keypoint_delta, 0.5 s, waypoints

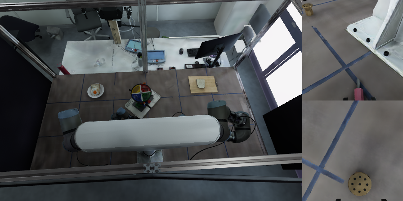R 272 1576 411, 0 100 0, -85 0 -52, 62. L -120 1618 424, 61 71 -36, -52 0 -86, 35. Camera 1651, 0 91 42, 100 0 0

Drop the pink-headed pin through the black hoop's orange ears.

R500500500504500502497500498 L503505497503499505499500497
